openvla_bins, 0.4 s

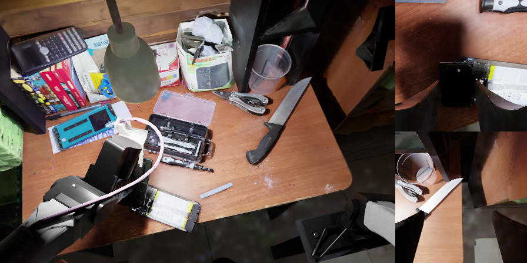R 341 -157 580, -17 -50 85, 98 -17 9, 87. L -147 129 728, 13 -7 99, 98 19 -11, 43. Camera 762, 0 -41 -91

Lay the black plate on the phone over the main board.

128 128 128 128 128 128 255 135 130 128 129 131 138 91
